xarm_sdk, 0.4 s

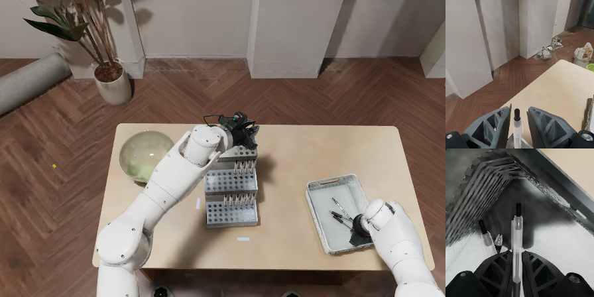R 493 -443 21, 16 2 -99, -79 61 -12, 9. L 712 -57 332, 64 -59 -49, -69 -73 -1, 16. Camera 68 8 1300, 50 2 -87, 6 -100 0
right.set_servo_cartesian([493.3, -442.9, 20.6, -173.3, 6.6, -126.8])
right.set_gripper_position(85)
left.set_servo_cartesian([711.6, -57.0, 332.1, -178.8, -60.4, -44.5])
left.set_gripper_position(164)

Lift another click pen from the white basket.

right.set_servo_cartesian([495.7, -438.3, 55.0, -173.2, 6.9, -126.7])
right.set_gripper_position(0)
left.set_servo_cartesian([691.5, -35.8, 363.8, -179.2, -60.4, -44.0])
left.set_gripper_position(158)
